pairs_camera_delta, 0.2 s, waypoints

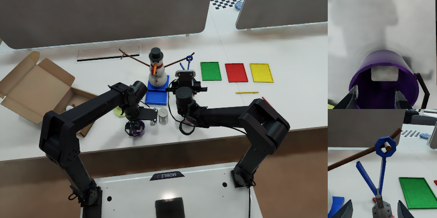R 99 -139 828, 10 -79 61, 99 1 -15, 48. L -118 66 842, 8 50 87, -9 87 -49, 39. Camera 824, -2 -49 -87

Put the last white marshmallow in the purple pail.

R: position x=+0 y=+0 z=+0 rotation rx=+0.0 ry=+0.0 rz=+0.1 grip=-1 | L: position x=-19 y=-21 z=-3 rotation rx=-0.6 ry=+2.7 rz=-0.8 grip=+1
